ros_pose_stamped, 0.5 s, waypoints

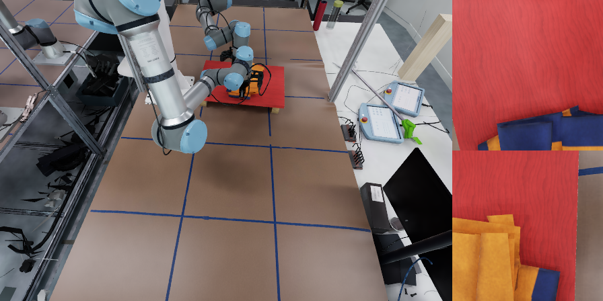R 435 -134 99, 1 21 -98, -5 -98 -21, 26. L 396 -58 107, -7 -20 -98, 32 92 -21, 26. Camera 400 -1130 979, -3 57 -82, 100 6 0
right_pose: {position: {x: 0.4347, y: -0.1343, z: 0.0993}, orientation: {x: -0.994, y: 0.028, z: -0.003, w: 0.107}}
right_gripper: {position: 0.0260}
left_pose: {position: {x: 0.3958, y: -0.0583, z: 0.1066}, orientation: {x: -0.167, y: -0.980, z: 0.105, w: 0.018}}
left_gripper: {position: 0.0258}

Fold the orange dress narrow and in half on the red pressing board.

right_pose: {position: {x: 0.4345, y: -0.1361, z: 0.0990}, orientation: {x: -0.994, y: 0.028, z: -0.003, w: 0.102}}
right_gripper: {position: 0.0002}
left_pose: {position: {x: 0.3959, y: -0.0586, z: 0.1108}, orientation: {x: -0.166, y: -0.980, z: 0.104, w: 0.019}}
left_gripper: {position: 0.0002}
